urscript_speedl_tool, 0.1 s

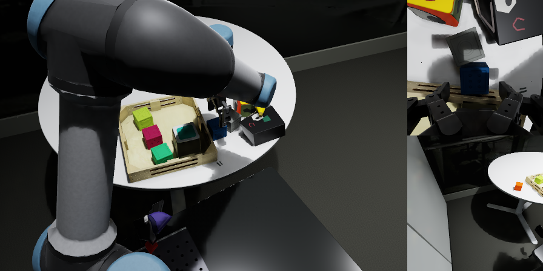R 32 768 743, 0 100 0, 42 0 -91, 72. Camera 854, -1 76 65, 100 1 0

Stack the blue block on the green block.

speedl(in_tool([0.002, 0.000, 0.086, 0.00, 0.00, 0.00]), a=5)
rq_move(37)
